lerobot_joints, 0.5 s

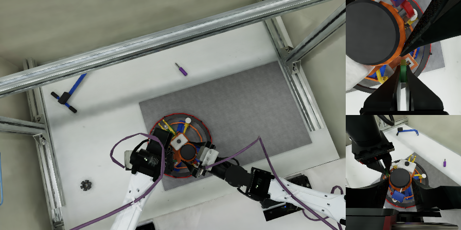R joints 56 78 30 33 9 1, 242 11 148, 66 70 -26, 73 -68 4, 63. L joints -37 98 77 -68 4 -111, 233 78 119, -1 -8 -100, -96 27 -1, 8. Camera 233 70 956, 18 -5 -98, -28 -96 0
{"right_j1.pos": 56.1, "right_j2.pos": 77.6, "right_j3.pos": 30.0, "right_j4.pos": 32.6, "right_j5.pos": 9.0, "right_j6.pos": 0.9, "right_grip.pos": 74, "left_j1.pos": -37.0, "left_j2.pos": 97.6, "left_j3.pos": 77.1, "left_j4.pos": -68.2, "left_j5.pos": 4.0, "left_j6.pos": -111.1, "left_grip.pos": 9}

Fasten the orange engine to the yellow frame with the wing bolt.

{"right_j1.pos": 58.5, "right_j2.pos": 77.6, "right_j3.pos": 30.5, "right_j4.pos": 31.5, "right_j5.pos": 14.7, "right_j6.pos": 4.2, "right_grip.pos": 26, "left_j1.pos": -36.6, "left_j2.pos": 96.9, "left_j3.pos": 76.1, "left_j4.pos": -67.6, "left_j5.pos": 4.6, "left_j6.pos": -110.9, "left_grip.pos": 0}
